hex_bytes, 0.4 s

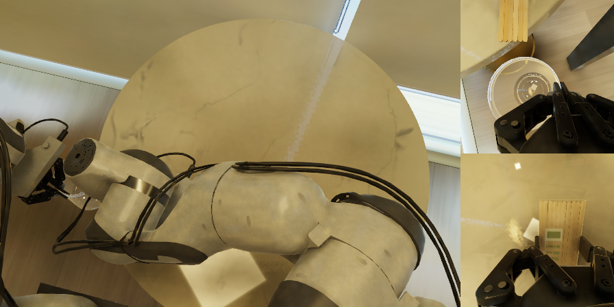R -140 1061 187, 31 94 -16, -51 2 -86, 60. L -403 1130 273, 39 89 -23, -52 0 -86, 5. Camera 1099, 0 95 32, 100 0 0

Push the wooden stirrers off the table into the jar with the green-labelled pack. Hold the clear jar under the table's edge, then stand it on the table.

804804801800800800C3C7F27FC80A800800800FEA
